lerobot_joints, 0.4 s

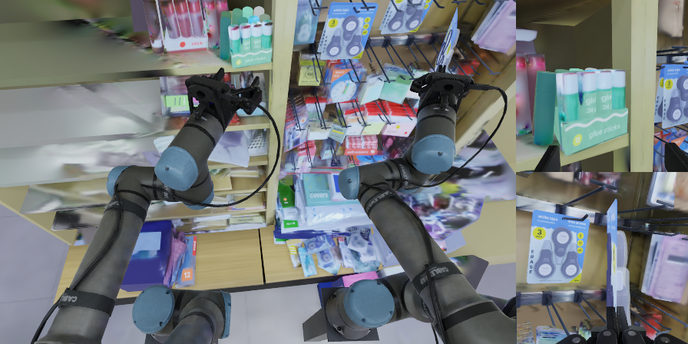R joints -78 -69 -125 14 55 -9, 497 -484 1147, 91 -42 2, -41 -90 16, 3. L joints -94 -65 -121 5 72 0, 451 40 1182, 92 -39 0, -39 -92 1, 87. Camera -120 8 1615, 55 -1 -83, -2 -100 -1
{"right_j1.pos": -78.4, "right_j2.pos": -69.4, "right_j3.pos": -124.7, "right_j4.pos": 14.0, "right_j5.pos": 54.6, "right_j6.pos": -9.1, "right_grip.pos": 3, "left_j1.pos": -94.5, "left_j2.pos": -65.2, "left_j3.pos": -121.2, "left_j4.pos": 5.1, "left_j5.pos": 72.2, "left_j6.pos": -0.1, "left_grip.pos": 100}

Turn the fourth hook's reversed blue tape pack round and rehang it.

{"right_j1.pos": -63.7, "right_j2.pos": -85.6, "right_j3.pos": -111.3, "right_j4.pos": 17.2, "right_j5.pos": 13.4, "right_j6.pos": -17.3, "right_grip.pos": 0, "left_j1.pos": -94.5, "left_j2.pos": -65.2, "left_j3.pos": -121.2, "left_j4.pos": 5.1, "left_j5.pos": 72.2, "left_j6.pos": -0.1, "left_grip.pos": 100}
